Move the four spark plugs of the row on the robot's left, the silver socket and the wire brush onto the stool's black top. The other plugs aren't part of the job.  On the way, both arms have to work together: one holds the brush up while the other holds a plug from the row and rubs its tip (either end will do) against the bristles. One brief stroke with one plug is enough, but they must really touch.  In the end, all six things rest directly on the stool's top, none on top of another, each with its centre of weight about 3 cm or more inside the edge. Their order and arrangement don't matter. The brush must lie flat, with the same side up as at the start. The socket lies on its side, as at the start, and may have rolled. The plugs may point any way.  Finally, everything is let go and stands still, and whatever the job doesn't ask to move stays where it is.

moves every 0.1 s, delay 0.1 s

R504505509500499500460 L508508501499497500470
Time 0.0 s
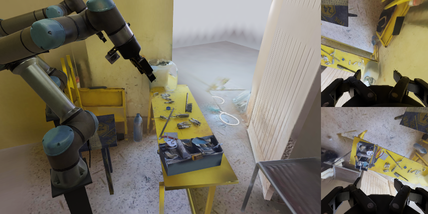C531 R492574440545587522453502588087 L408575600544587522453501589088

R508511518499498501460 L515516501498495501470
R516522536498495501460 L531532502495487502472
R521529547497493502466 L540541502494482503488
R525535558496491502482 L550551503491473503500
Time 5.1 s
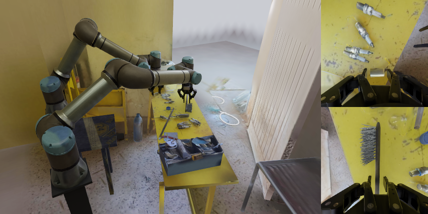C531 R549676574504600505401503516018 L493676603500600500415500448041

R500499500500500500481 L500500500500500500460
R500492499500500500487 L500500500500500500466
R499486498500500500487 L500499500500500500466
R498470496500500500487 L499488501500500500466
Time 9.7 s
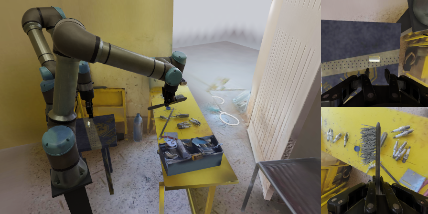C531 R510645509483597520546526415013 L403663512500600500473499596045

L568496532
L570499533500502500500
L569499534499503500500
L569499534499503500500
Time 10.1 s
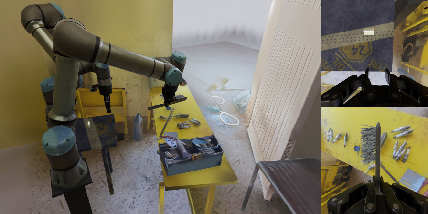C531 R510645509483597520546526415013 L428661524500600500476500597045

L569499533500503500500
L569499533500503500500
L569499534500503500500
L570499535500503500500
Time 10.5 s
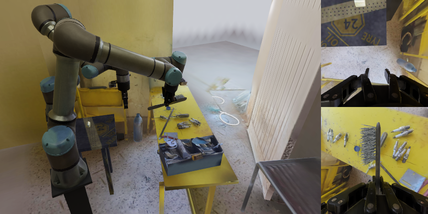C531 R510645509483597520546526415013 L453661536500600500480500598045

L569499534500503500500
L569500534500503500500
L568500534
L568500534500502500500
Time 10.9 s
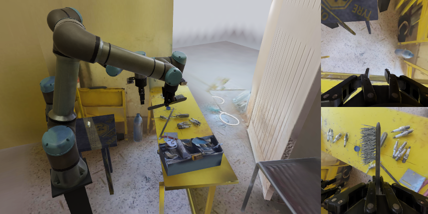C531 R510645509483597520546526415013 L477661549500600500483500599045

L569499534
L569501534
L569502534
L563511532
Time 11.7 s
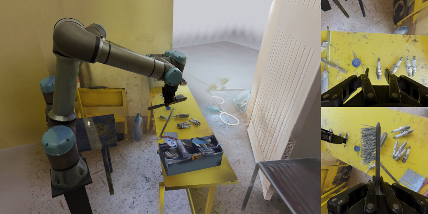C531 R510645509483597520546526415013 L518668569500600500485500599045

L506506504
hold
hold
hold
L500501501500501500481
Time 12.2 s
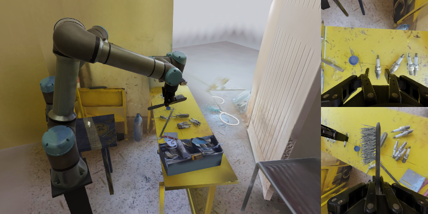C531 R510645509483597520546526415013 L520669570500600500484500599045

L500500501500501500481
L500506503500500500482
L499512504500498500500
L499515504
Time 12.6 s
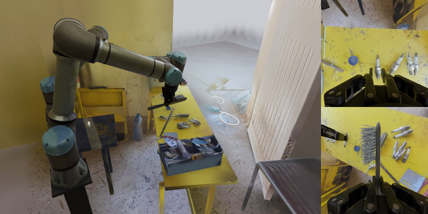C531 R510645509483597520546526415013 L520671571500600500485500599026

L499513502
L500511501
L500511501
L500508501
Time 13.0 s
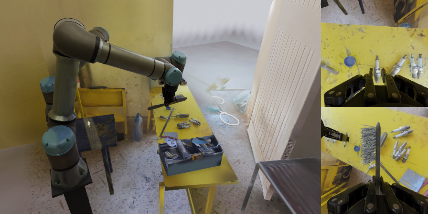C531 R510645509483597520546526415013 L520675571500600500484500599026

L500504501
hold
hold
hold
L500500500500500500474
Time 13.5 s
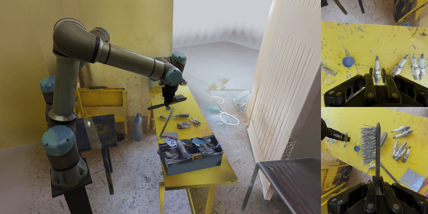C531 R510645509483597520546526415013 L520676571500600500484500599026

L500500500500500500474
L500500500500500500475
L500499500500500500489
R497500502 L500489500500500500489
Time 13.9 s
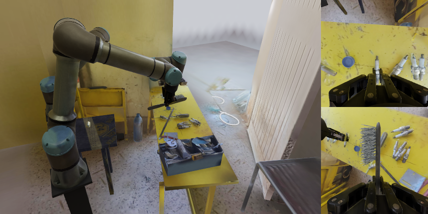C531 R510645509483597520546526415013 L520676571500600500484500599011

R495500504 L500478500500500500489
R491500508 L500463499497485501490
R490500510 L500456499494470502490
R485500514 L498457499492456504490
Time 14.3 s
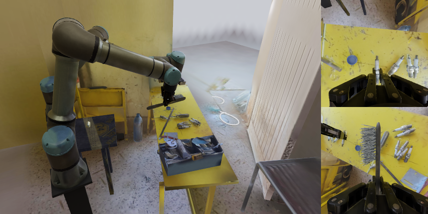C531 R507645512483597519546525415013 L520666571498600497468503595011

R483500515 L497462499491455504490
R479500519 L494467498491454504490
R478500520 L493469497491454504490
R476500522 L489472497491454505490
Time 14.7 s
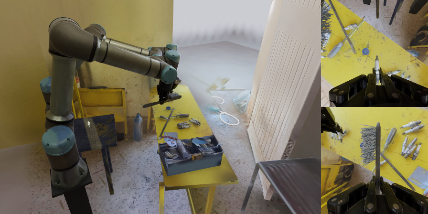C531 R501645518483597519546525415013 L518654570499599484421509561011

R477500522 L487475497491454505490
R479500520 L482477496491454504490
R481500518 L480478495492453504490
R484500514 L476481493491454504490
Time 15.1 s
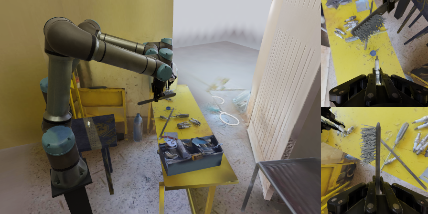C531 R493645525483597519546525415013 L512646569505596474400507506011

R487500512 L474482492491455504490
R491500508 L481488483493463503490
R493500507 L489493475495470503490
R496500504 L501500470497485501490
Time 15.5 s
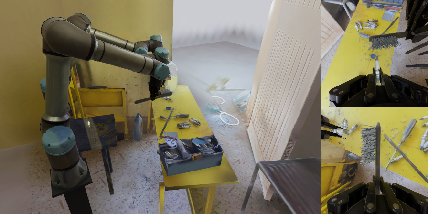C531 R489645528483597519546525415013 L505642564515594470410501457011

R498500502 L505503473498494500490
L506502483
L502502492
hold
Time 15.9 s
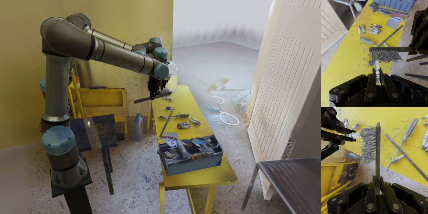C531 R488645529483597519546525415013 L506643557516594470412500453011

hold
L501499498
L501500497
L502500497
L502500497
L502501497
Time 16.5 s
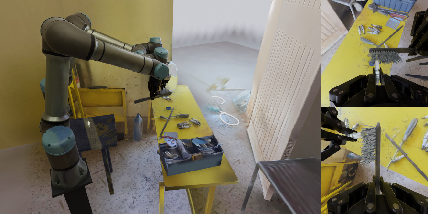C531 R488645529483597520546525415013 L507643556516594470412500453011

L502501497
L502501497
L502501497
L502501497
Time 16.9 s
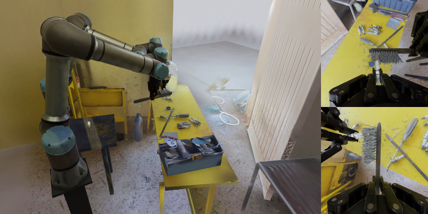C531 R488645529483597520546525415013 L507643556516594470412500453011

L500500500
L500500500
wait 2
L497500497
L494500494
L490500492
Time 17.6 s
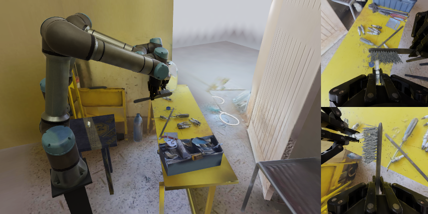C531 R488645529483597520546525415013 L506644555516594470412500453011

L489499492
L488499493
L489499493
L489499493
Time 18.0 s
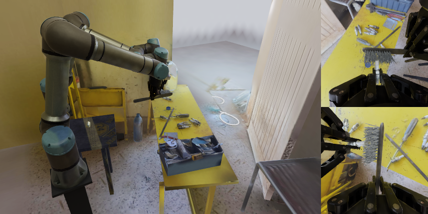C531 R488645529483597520546525415013 L502644552516594470412500453011

L489499493
L489499493
L489499493
L493500496
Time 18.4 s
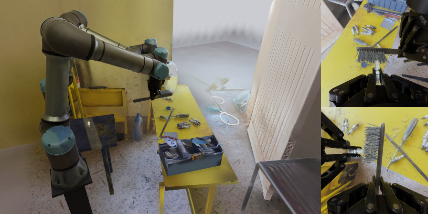C531 R488645529483597520546525415013 L498644550516594470412500453011

L497499498
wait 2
L504500500
L508500501
L512500503
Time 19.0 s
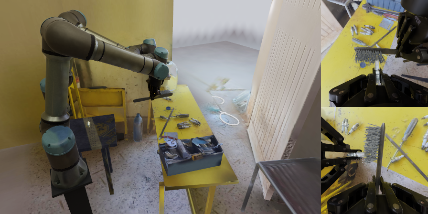C531 R488645529483597519546525415013 L498644550516594470412500452011

L512501505
L512501505
L512501505
L512500505
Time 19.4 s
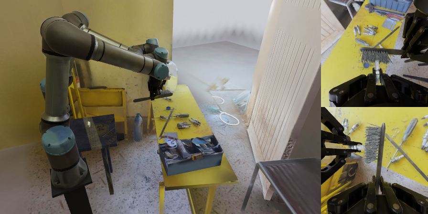C531 R488645529483597519546525415013 L503644552517594470412500452011

L512500506
L507500504
L503501502
hold
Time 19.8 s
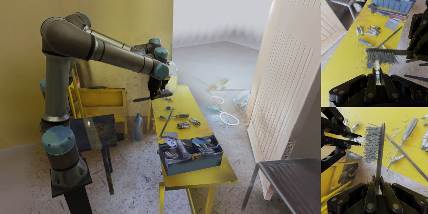C531 R488645529483597520546525415013 L506643553517594470412500453011

hold
L492500508
L484499516
R494500490 L466499525
R487500480 L455498528
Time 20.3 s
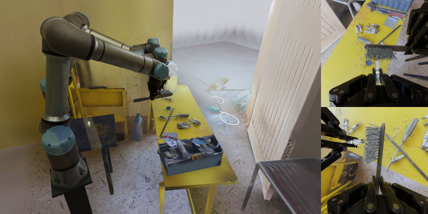C531 R488645528483597520546526415013 L500644557516594470412500453011

R473501461 L443502516502510499490
R463502451499502500490 L441505503504519498490
R450504445496504499490 L442509486507530497490
R444506448494506498490 L445511478508534497490
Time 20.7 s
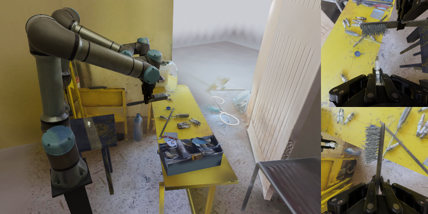C531 R475645513483597519544524414013 L479646560512595471404503471011

R437509454493506497490 L451510474508537496490
R434510459493507497490 L453510476507537497490
R432512463492507497490 L456510478507537497490
R432512463491508497490 L457510478508537497490
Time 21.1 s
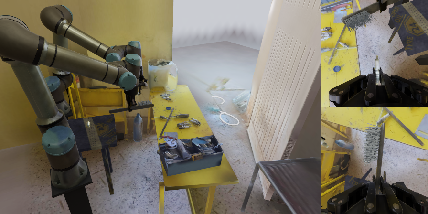C531 R452648497488599511538515408013 L462650551503597476402507518011

R431512464491507497490 L458510478508537496490
R431512463492507497490 L458509478508536496490
R431512463493506497490 L458509478507537496490
R431512463494506497490 L457509478508537496490
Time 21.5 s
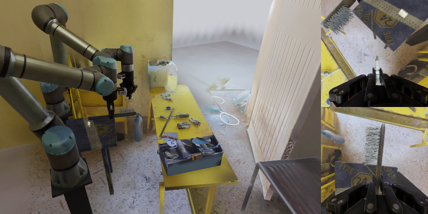C531 R427653483493600502530504405013 L446653543499599486421508560011

R435516466496504498490 L454511476508537497490
R440521468 L451511474508536496490
R454535475 L445514471507535497490
R465544481 L440515469507533496490
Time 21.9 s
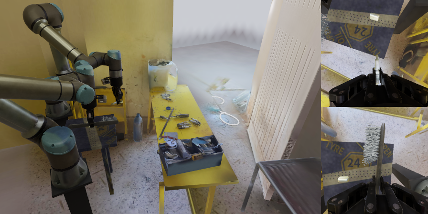C531 R405660471495600499527500404013 L429658533499600496456503590011

R483545491 L446525471504520498490
R492538495 L454532475502508499490
R499527499 L473539485
R499520499 L484538492
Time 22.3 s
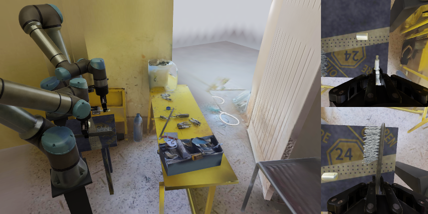C531 R401674469495600499527500404013 L411668524500600500473500596011

R499509499 L497530499
R499504499 L498522499
L500510500
L500504500
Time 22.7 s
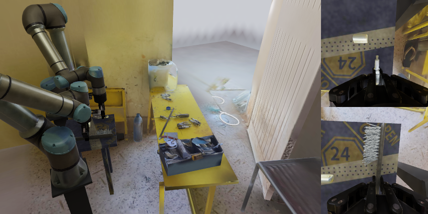C531 R401676469495600499527500404013 L410677523500600500473500596011

hold
hold
R500501499500500501523 L500500500500500500515
R500500500500500501523 L500499500500500500515
